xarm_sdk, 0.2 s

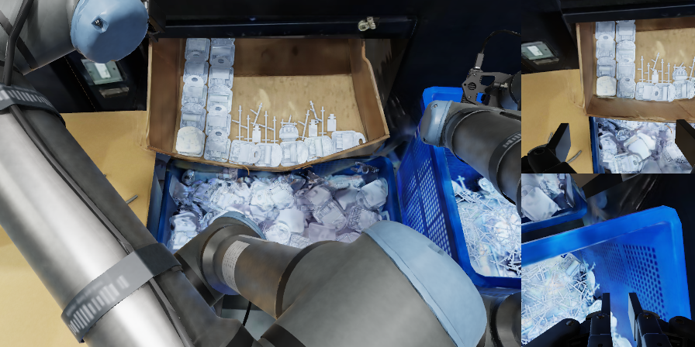R 455 -435 211, 48 -8 -87, 84 -24 48, 17. L 374 281 485, 52 3 -86, 1 -100 -3, 88. Camera -146 22 856, 55 5 -83, 5 -100 -3
right.set_servo_cartesian([455.1, -434.8, 211.4, 151.0, -2.9, 75.7])
right.set_gripper_position(170)
left.set_servo_cartesian([373.7, 280.8, 484.8, -177.9, -31.1, -0.6])
left.set_gripper_position(850)

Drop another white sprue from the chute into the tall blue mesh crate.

right.set_servo_cartesian([460.8, -364.8, 241.0, 151.1, -3.7, 75.3])
right.set_gripper_position(162)
